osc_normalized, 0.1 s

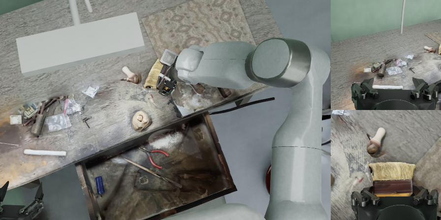R 561 -120 12, 24 21 -95, 80 -60 7, 89. L 295 331 224, 78 -22 -58, -27 -96 1, 89. Camera 118 -10 1330, 25 -6 -97, -24 -97 0

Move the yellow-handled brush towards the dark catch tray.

[0.000, 0.000, 0.000, 0.000, 0.000, 0.000, -0.90, 0.000, 0.000, 0.000, 0.000, 0.000, 0.000, -1.00]
